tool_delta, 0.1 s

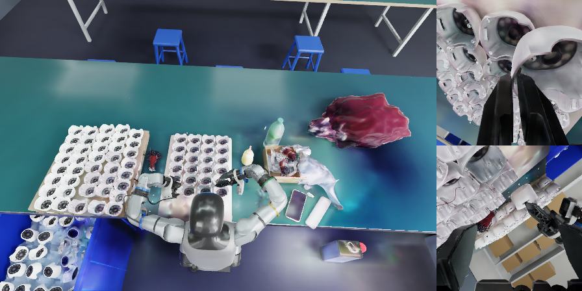R 34 1026 454, -84 54 -7, -29 -56 -77, 74. L -171 1073 447, 44 88 18, -90 44 1, 5. Camera 1181, 2 84 54, 100 -3 0

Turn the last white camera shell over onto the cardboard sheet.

R500500500500500500501 L499516497486494506495
